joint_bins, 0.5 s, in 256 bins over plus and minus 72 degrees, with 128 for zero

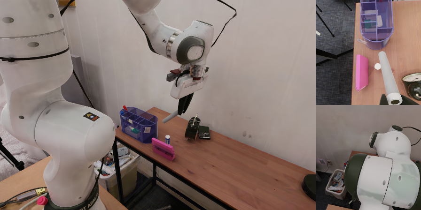R joints 16 -4 -23 -137 7 130 -55, 464 -31 215, -10 17 -98, 99 -3 -11, 20. Camera -136 -374 616, 69 54 -48, 62 -79 0

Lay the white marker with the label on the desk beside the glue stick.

119 151 124 134 178 127 76 23
